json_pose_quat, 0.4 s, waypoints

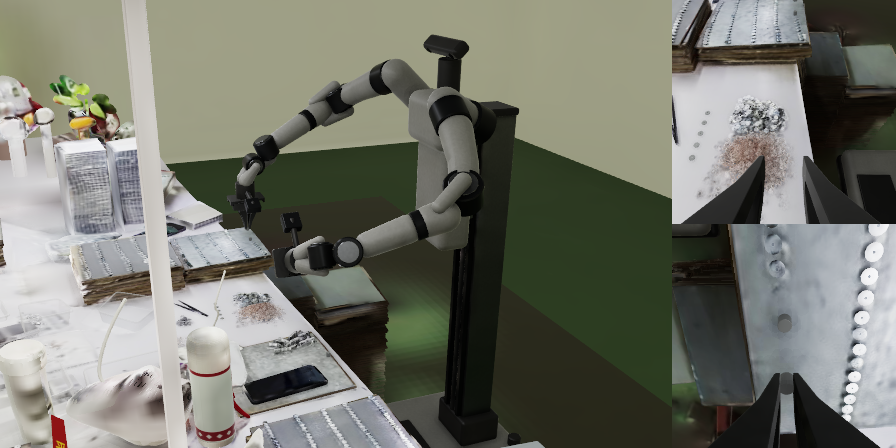R 456 -338 86, -1 0 -100, 100 -1 -1, 8. L 480 152 164, 0 -91 -42, -100 0 0, 23. Camera 928 1692 845, -33 -88 -34, -94 35 0
{"right": {"position": [0.456, -0.338, 0.086], "rotation": [0.005, -0.710, -0.704, 0.003], "gripper": 0.008}, "left": {"position": [0.480, 0.152, 0.164], "rotation": [0.380, 0.594, -0.597, 0.383], "gripper": 0.023}}

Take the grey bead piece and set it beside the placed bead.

{"right": {"position": [0.455, -0.337, 0.084], "rotation": [0.005, -0.707, -0.708, 0.000], "gripper": 0.005}, "left": {"position": [0.478, 0.152, 0.165], "rotation": [0.381, 0.593, -0.598, 0.382], "gripper": 0.024}}
